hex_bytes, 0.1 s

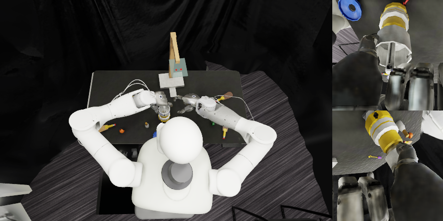R 88 1102 436, -54 83 -12, 26 3 -97, 74, tips -52 -59 203, -48 -145 202, -17 -80 100, 3 -81 93, 21 -87 83. L -12 1082 417, 2 100 0, 86 -2 51, 69, tips -44 65 201, -45 150 201, -13 80 100, 8 81 93, 26 87 83. Camera 1275, 1 94 35, 100 -1 0

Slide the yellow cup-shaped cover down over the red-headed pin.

8008008008008008002D48008008008008008008008008008008008008008008008007FF807800800800BCD800800800800800800800800800800800800800800800
